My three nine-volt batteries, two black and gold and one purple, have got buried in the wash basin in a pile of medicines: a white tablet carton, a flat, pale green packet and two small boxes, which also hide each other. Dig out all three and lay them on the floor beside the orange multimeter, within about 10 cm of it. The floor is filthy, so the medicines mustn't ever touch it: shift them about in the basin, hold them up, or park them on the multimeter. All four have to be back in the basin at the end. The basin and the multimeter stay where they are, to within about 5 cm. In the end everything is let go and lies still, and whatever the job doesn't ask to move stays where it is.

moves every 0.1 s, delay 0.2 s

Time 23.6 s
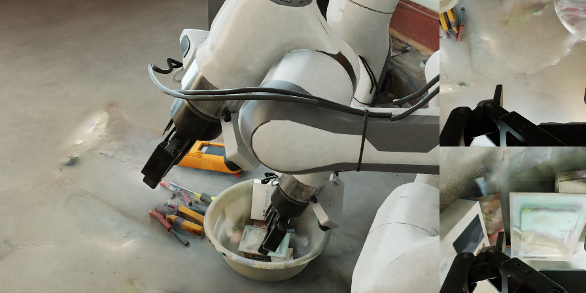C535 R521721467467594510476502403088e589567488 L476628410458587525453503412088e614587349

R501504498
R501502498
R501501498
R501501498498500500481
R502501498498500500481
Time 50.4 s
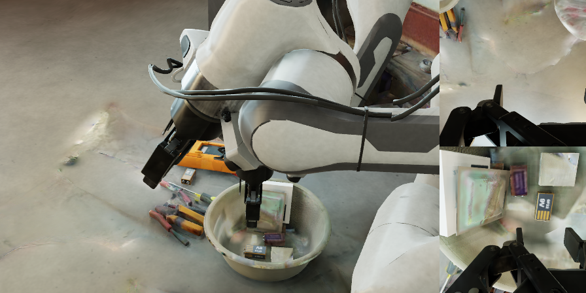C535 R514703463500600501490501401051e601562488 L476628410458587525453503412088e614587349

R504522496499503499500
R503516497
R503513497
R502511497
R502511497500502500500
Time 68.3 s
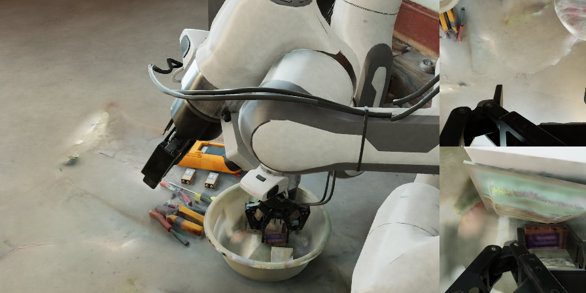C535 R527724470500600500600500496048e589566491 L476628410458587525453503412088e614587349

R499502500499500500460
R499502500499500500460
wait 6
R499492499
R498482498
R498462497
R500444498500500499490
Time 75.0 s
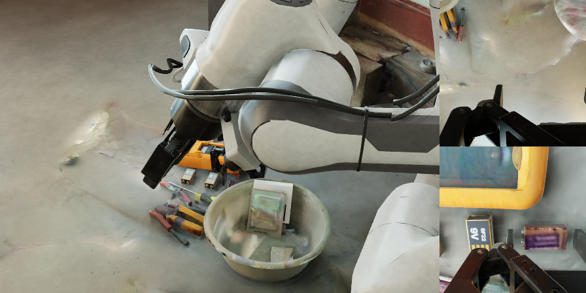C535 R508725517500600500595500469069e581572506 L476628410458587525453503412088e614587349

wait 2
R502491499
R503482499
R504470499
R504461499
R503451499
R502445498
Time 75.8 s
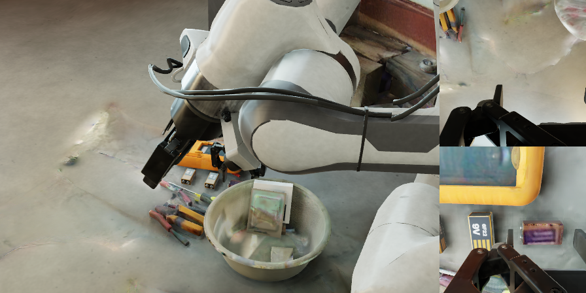C535 R509721517500600500595500469069e585570505 L476628410458587525453503412088e614587349

R502445497
R502449496
R502457496
R501465496497498500500
R500475495497498500500
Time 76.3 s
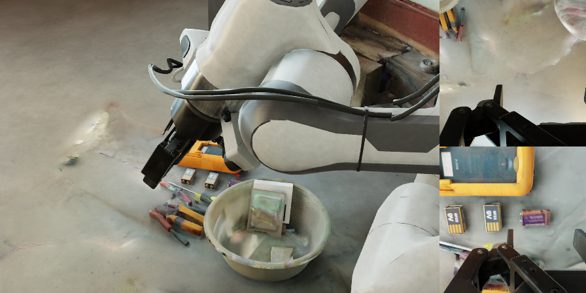C535 R508703518500600503594501467069e597563500 L476628410458587525453503412088e614587349

R499482495496498500500
R498490494496498500500
R498495494496498500500
R497498494496498500500
R497499494496498500500
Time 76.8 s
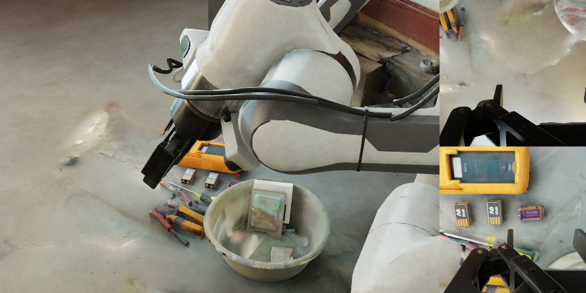C535 R509694519500600503594501467069e604561497 L476628410458587525453503412088e614587349

R497499494496498500500
R497499494496498500500
R497499495497498500500
R497499497
R497498499
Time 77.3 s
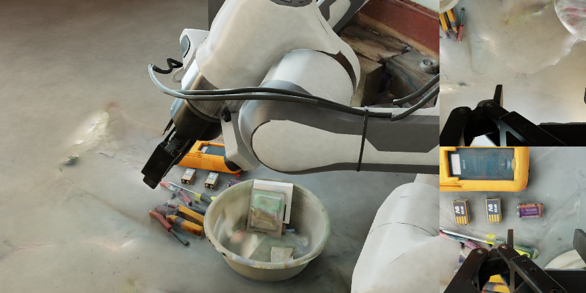C535 R509694518500600501595500468069e604561497 L476628410458587525453503412088e614587349

R497499500
R498499501
hold
hold
hold
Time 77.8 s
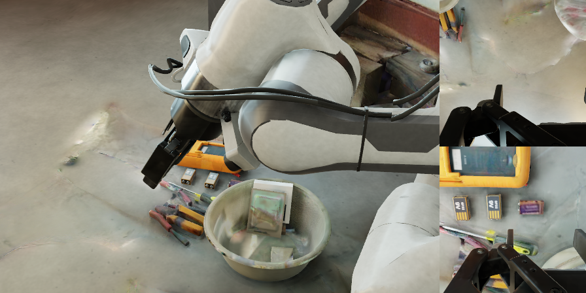C535 R509693517500600500595500469069e604561497 L476628410458587525453503412088e614587349

hold
hold
hold
hold
hold
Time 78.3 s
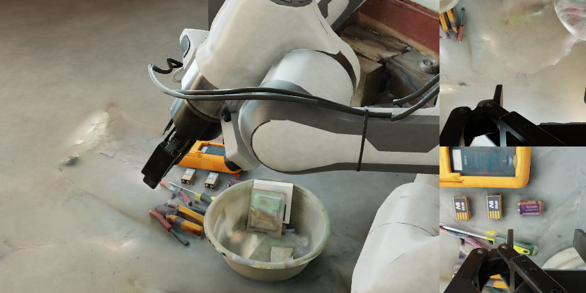C535 R509693517500600500595500469069e604561497 L476628410458587525453503412088e614587349

hold
hold
hold
hold
hold
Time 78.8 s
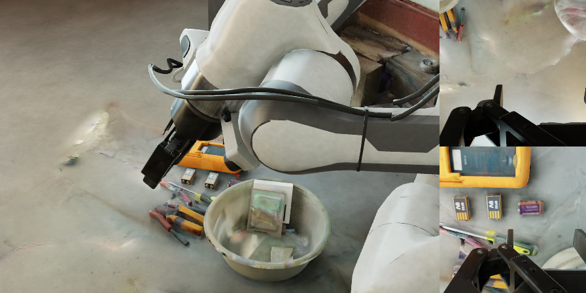C535 R509694517500600500595500469069e604561497 L476628410458587525453503412088e614587349

hold
hold
hold
hold
hold
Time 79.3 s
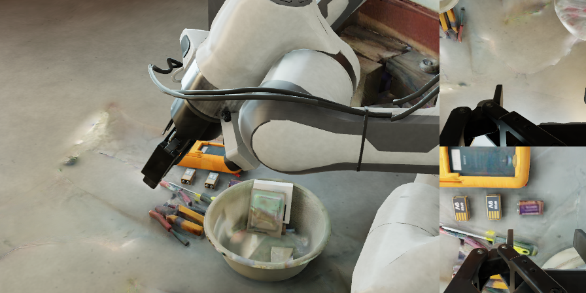C535 R509694517500600500595500469069e604561497 L476628410458587525453503412088e614587349

done
